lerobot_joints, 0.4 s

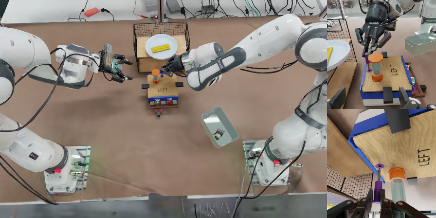R joints -1 32 50 -131 8 194 136, 445 4 169, 22 68 -70, -95 31 0, 14. L joints -31 3 8 -142 -94 127 142, 412 164 203, 3 -88 -47, -100 -2 -2, 83. Camera -185 17 1055, 40 -1 -91, -4 -100 -1
{"right_j1.pos": -0.8, "right_j2.pos": 32.0, "right_j3.pos": 49.9, "right_j4.pos": -130.9, "right_j5.pos": 7.6, "right_j6.pos": 194.0, "right_j7.pos": 135.9, "right_grip.pos": 16, "left_j1.pos": -31.4, "left_j2.pos": 2.6, "left_j3.pos": 7.6, "left_j4.pos": -142.2, "left_j5.pos": -93.8, "left_j6.pos": 127.5, "left_j7.pos": 142.2, "left_grip.pos": 100}

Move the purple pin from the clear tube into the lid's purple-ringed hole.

{"right_j1.pos": 0.2, "right_j2.pos": 33.2, "right_j3.pos": 48.9, "right_j4.pos": -130.6, "right_j5.pos": 7.2, "right_j6.pos": 194.6, "right_j7.pos": 135.3, "right_grip.pos": 0, "left_j1.pos": -31.4, "left_j2.pos": 2.6, "left_j3.pos": 7.6, "left_j4.pos": -142.2, "left_j5.pos": -93.8, "left_j6.pos": 127.5, "left_j7.pos": 142.2, "left_grip.pos": 100}
